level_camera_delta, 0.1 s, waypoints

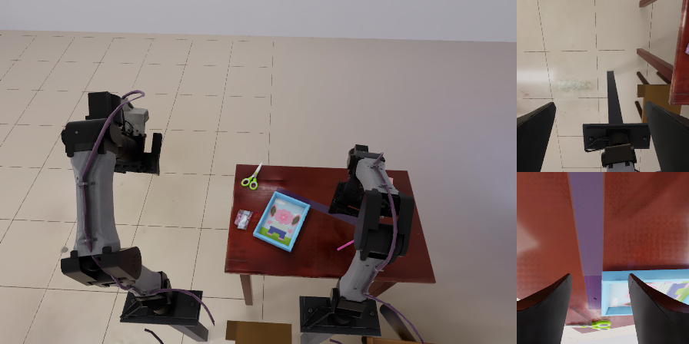R 253 903 480, 0 100 -5, -42 -5 -91, 55. L -314 654 456, 2 88 48, 100 2 -7, 87. Camera 974, 0 83 56, 100 1 0

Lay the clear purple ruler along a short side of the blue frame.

R503445512505501500501 L500500500
